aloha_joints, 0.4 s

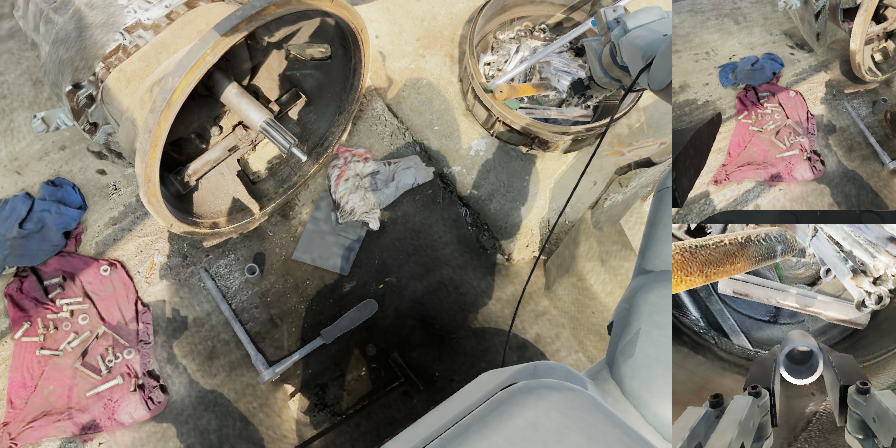R joints 16 34 -135 44 138 -28 -22, 364 -689 141, 9 -4 -100, -35 -94 0, 27. L joints 135 -50 -110 -122 -52 34 52, 302 446 541, 74 -32 -59, -39 -92 1, 101. Camera 154 35 1343, 22 -15 -96, -56 -83 0
[2.352, -0.873, -1.924, -2.125, -0.906, 0.588, 0.900, 1.00, 0.283, 0.599, -2.362, 0.774, 2.404, -0.483, -0.390, 0.26]

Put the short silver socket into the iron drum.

[2.352, -0.873, -1.924, -2.125, -0.906, 0.588, 0.900, 1.00, 0.144, 0.650, -2.318, 0.658, 2.453, -0.479, -0.426, 0.00]
